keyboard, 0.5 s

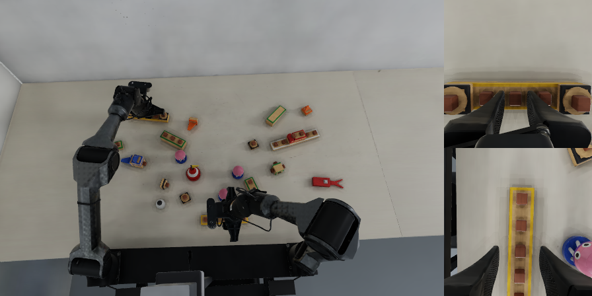R 17 967 169, -28 96 -2, -6 0 100, 45. L -284 981 567, 3 97 25, 99 1 -13, 26. Camera 1013, 1 92 40, 100 -1 0

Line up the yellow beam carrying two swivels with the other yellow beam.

R> r20 L> x26
